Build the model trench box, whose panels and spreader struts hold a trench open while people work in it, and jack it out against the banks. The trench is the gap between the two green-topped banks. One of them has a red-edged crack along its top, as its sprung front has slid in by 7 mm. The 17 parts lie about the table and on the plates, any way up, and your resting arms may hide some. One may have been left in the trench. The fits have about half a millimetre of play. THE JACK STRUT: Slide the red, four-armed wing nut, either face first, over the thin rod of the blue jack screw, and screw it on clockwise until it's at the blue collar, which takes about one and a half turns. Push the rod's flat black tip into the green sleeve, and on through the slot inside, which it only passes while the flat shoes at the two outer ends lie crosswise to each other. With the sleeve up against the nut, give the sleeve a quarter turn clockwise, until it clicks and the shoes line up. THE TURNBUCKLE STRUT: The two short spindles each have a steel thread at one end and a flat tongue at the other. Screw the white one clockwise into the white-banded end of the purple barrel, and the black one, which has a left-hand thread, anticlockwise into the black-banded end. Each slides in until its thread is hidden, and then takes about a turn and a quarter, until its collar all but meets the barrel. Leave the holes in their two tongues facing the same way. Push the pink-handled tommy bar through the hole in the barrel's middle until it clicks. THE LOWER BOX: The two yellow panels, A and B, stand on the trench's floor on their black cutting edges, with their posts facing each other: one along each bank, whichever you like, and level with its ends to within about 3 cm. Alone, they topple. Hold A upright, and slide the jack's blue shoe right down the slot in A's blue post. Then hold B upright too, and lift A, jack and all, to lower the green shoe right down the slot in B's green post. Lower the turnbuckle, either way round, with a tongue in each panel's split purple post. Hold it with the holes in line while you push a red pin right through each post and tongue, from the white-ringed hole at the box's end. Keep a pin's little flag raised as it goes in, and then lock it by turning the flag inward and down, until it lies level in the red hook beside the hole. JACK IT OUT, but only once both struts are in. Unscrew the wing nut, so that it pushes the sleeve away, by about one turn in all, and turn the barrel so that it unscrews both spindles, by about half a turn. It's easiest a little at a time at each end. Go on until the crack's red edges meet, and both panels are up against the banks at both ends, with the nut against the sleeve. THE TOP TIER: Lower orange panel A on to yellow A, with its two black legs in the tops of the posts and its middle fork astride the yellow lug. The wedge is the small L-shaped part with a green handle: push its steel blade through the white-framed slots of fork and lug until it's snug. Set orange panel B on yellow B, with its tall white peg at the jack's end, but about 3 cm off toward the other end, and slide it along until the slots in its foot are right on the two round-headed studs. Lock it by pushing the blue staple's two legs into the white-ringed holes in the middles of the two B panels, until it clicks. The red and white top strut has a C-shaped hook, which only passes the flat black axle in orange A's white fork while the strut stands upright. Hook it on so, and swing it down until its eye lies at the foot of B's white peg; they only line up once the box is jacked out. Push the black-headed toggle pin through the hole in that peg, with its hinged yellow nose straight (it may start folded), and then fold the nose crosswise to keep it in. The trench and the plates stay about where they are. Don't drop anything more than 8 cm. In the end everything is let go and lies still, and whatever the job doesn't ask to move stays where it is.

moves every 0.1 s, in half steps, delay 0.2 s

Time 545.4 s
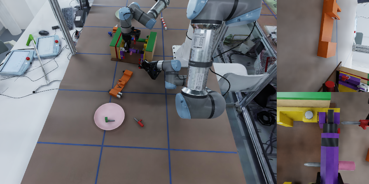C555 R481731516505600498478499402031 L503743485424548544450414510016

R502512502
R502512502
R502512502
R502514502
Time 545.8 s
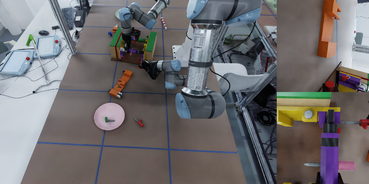C555 R481732516505600498478499402031 L503743485424548544450414510016

R502514502
R502514502
R502514502
R502512502
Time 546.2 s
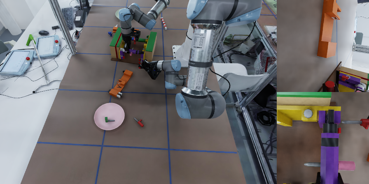C555 R481733516505600498478499402031 L503743485424548544450414510016

R502512500
R502512500498500500490
R502512500496500500490
R502512500
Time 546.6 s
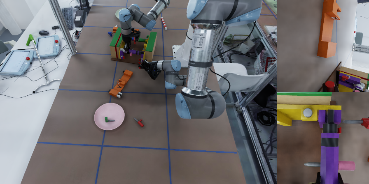C555 R481734516505600498478499402031 L503743485424548544450414510016

R502514502494500500490
R502512502494500502490
R502512502494500502490
R502510500494500502490
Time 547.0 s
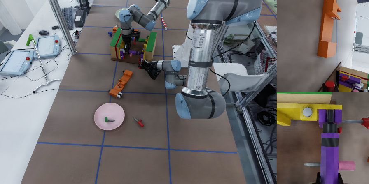C555 R481735516505600496478498402031 L503743485424548544450414510016

R502508500
R502508500
R502508500496498500490
R502510500494498500490
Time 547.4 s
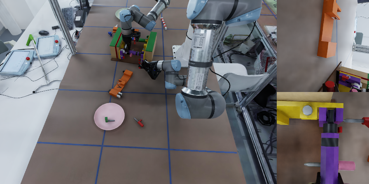C555 R481737516504600494478495403031 L503743485424548544450414510016

R504510500494498500490
R502510500494500502490
R502510500494500502490
R502510500494500502490
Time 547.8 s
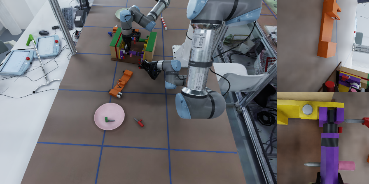C555 R481738516504600492478493403031 L503743485424548544450414510016

R502510500494500502490
R502508500
R502508500
R502508500496500500490
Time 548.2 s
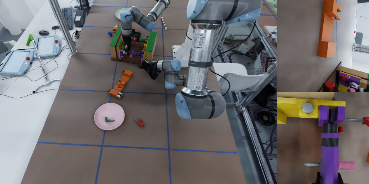C555 R481739516503599490478491403031 L503743485424548544450414510016

R502508498494500500490
R502510500
R502510500494500500490
R502512502
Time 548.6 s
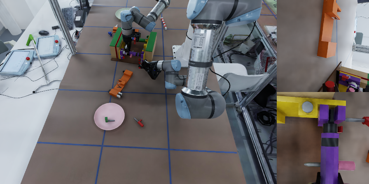C555 R481739516503599488478489403031 L503743485424548544450414510016

R502512502494500502490
R502512502
R502510502
R502508500496500500490
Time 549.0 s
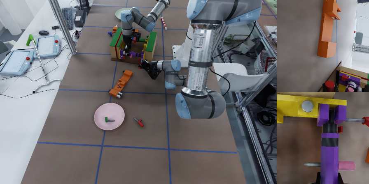C555 R481740515503599486478486403031 L503743485424548544450414510016

R502508500494500500490
R502508500494500500490
R502510500494500500490
R500510500494500502490
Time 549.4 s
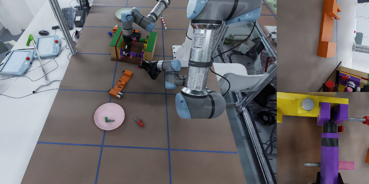C555 R481741515502599484478484404031 L503743485424548544450414510016

R500510500494500502490
R500510502494500502490
R500510502
R502510502
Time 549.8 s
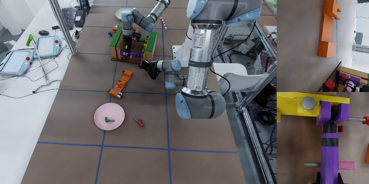C555 R481742515502598481479482404031 L503743485424548544450414510016

R502510500
R502510500
R502510502
R500510502
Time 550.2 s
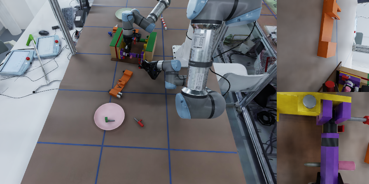C555 R481743515501598479479480404031 L503743485424548544450414510016

R500508502
R500510502
R500510502
R502510500
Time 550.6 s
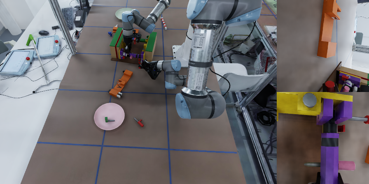C555 R481743515501598479479480404031 L503743485424548544450414510016

R502508500
R502506500
R502504500
hold
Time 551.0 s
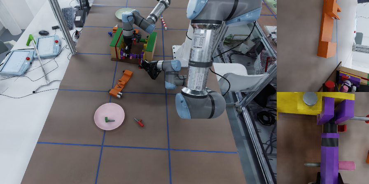C555 R481744515501598479479480404031 L503743485424548544450414510016

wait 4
L500500502
L500500504
L500500506502502500490
L498500508
L498500508502504500490
L498500508
L498500508
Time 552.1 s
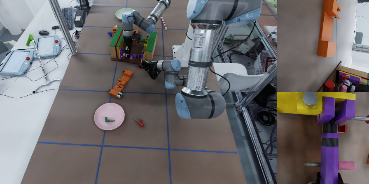C555 R481745515501598479479480404031 L503743485424548544451414510016

L498500508
L500500508
L500500510
L500500508
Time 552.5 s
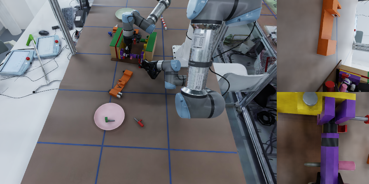C555 R481745515501598479479480404031 L503743486425548545451414510016

L500500508
L500500506
L502502508
L502502508
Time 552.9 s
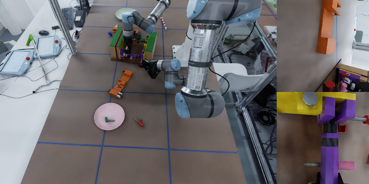C555 R481745515501598479479480404031 L503742487425548545451414510016

L502502508
L502502508
L502502506
L502502508
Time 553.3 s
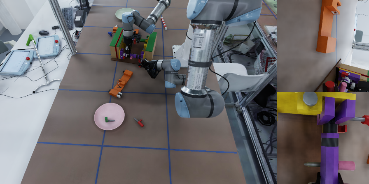C555 R481745515501598479479480404031 L503742488425548545451414510016

L502502508
L502500508
L502500508
L502500508
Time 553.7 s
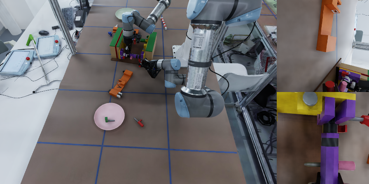C555 R481745515501598479479480404031 L503742489425548545451414510016

L502500510
L502500510
L502500508
L502500508
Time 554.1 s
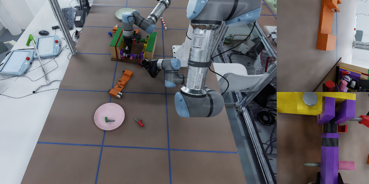C555 R481745515501598479479480404031 L503742490425548545451414510016

L502502508
L502502508
L502502506
L502502506
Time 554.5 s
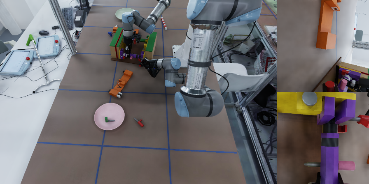C555 R481745515501598479479480404031 L503742490425548545451414510016

L502500508
L502500508
L502500508
L502500508
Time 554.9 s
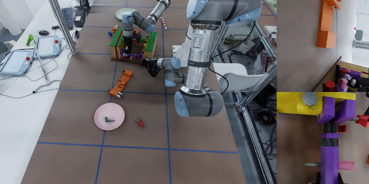C555 R481745515501598479479480404031 L503742491425548545451414510016

L502500508
L502500508
L502500508
L502500508
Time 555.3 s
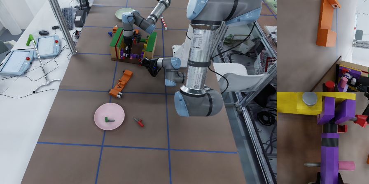C555 R481745515501598479479480404031 L504742492425548545451414510016

L502502508
L502502508
L502500508
L502500508
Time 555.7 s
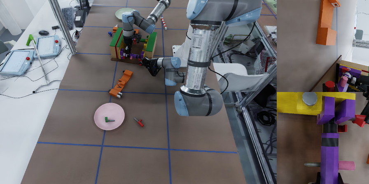C555 R481745515501598479479480404031 L504742493425548545451414510016

L502500508
L502500510
L502500508
L502500510
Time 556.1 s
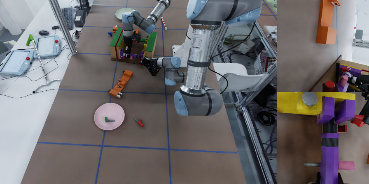C555 R481745515501598479479480404031 L504742494425548545451414510016

L502500508
L502500508
L502500508
L502500510
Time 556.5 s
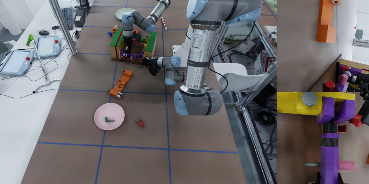C555 R481745515501598479479480404031 L504742495425548545451414510016

L502500510
L502500510
L502500510
L502500508
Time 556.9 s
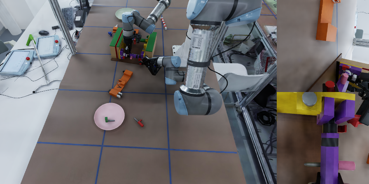C555 R481745515501598479479480404031 L504742496425548545451414510016

L502500508
L502500508
L502500508
L502500510
